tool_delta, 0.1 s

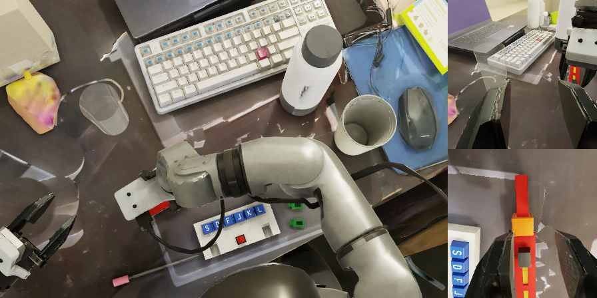R -90 923 117, -17 98 -8, -48 -1 88, 33. L -242 823 78, 64 12 76, 77 1 -64, 40. Camera 984, 0 98 20, 100 0 0

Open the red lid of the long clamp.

R484494491501515497501 L479524522489488502499
